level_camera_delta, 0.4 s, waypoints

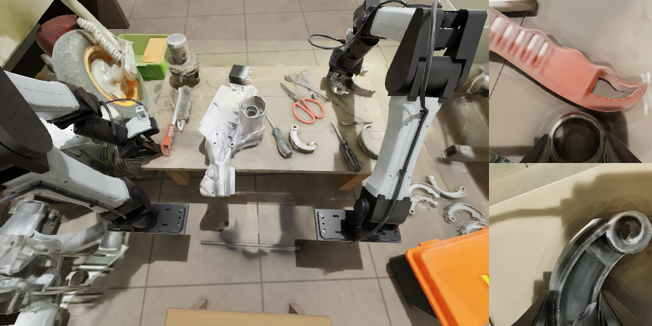R 318 530 607, -10 95 31, 95 18 -27, 33. L -303 534 315, 44 88 17, 38 -1 -92, 36. Camera 551, -2 90 43, 100 2 0

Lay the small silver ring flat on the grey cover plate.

R503500498500501499515 L500502499499500500464
